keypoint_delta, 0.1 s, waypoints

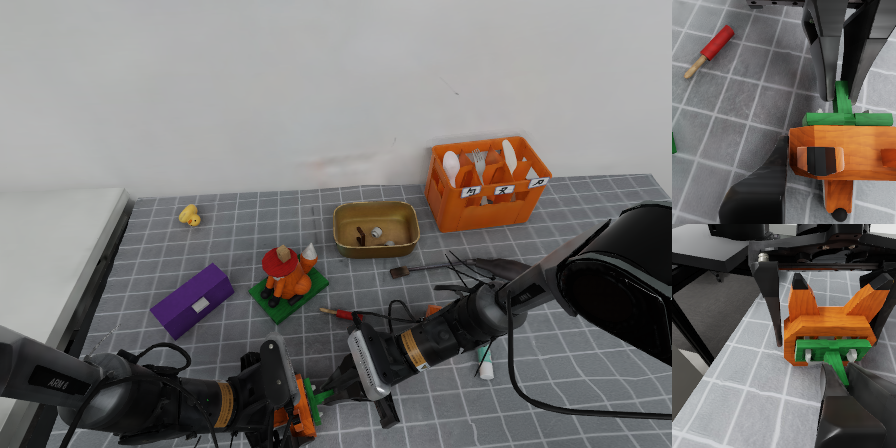R -27 575 174, -84 47 -27, -31 0 95, 10. L -78 580 158, 57 80 18, 30 0 -95, 82. Camera 616, -3 75 66, 100 3 0

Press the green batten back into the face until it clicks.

R491500496496501512503501493 L500500500487500539513500461
